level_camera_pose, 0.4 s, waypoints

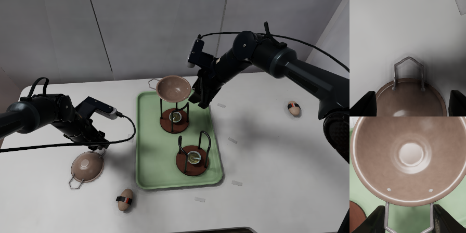R 57 521 434, -48 87 14, 28 0 96, 38. L -242 617 334, 7 98 17, 89 1 -45, 58. Camera 699, 0 83 56, 100 0 0
R514630358452587514528500596038 L439654333507598517589501455058

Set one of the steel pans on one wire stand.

R514631358452587514528500596014 L439655333507598516589501455060
